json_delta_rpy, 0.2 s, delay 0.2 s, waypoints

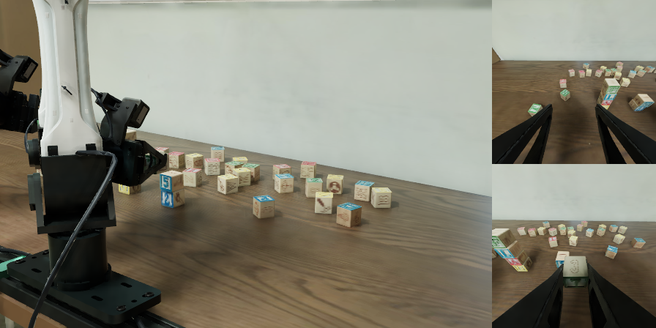R 274 -85 103, 98 0 -22, 1 -100 1, 30. L 248 169 153, 97 1 -25, 1 -100 0, 60. Camera -368 -766 341, 77 59 -25, 61 -79 1

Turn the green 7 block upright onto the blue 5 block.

{"right": {"position": {"x": 22.2, "y": 15.1, "z": 0.8}, "rotation": {"roll": 0.0, "pitch": -0.2, "yaw": -0.3}, "grip": 0.19}, "left": {"position": {"x": 0.0, "y": 0.0, "z": 0.3}, "rotation": {"roll": 0.0, "pitch": -0.2, "yaw": 0.2}}}
